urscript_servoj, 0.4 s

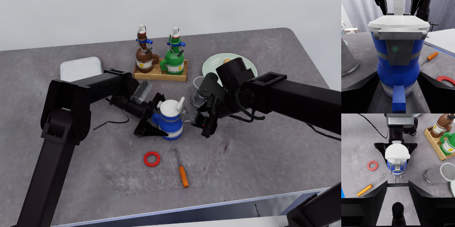R joints 25 85 56 -27 -19 -31, 314 -103 121, 32 52 -79, 87 -50 2, 50. L joints -23 150 116 -69 71 104, 355 -27 36, -45 -84 -29, -88 47 0, 74. Camera -117 14 717, 60 -6 -80, -10 -100 0
servoj([0.4335, 1.4901, 0.9833, -0.4754, -0.3350, -0.5333]) # right
rq_move(109) # right
servoj([-0.4079, 2.6131, 2.0258, -1.1997, 1.2460, 1.8233]) # left
rq_move(40) # left

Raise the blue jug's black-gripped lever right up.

servoj([0.4418, 1.4824, 1.0290, -0.5022, -0.3512, -0.5141]) # right
rq_move(121) # right
servoj([-0.4048, 2.6082, 2.0207, -1.1911, 1.2407, 1.8176]) # left
rq_move(160) # left
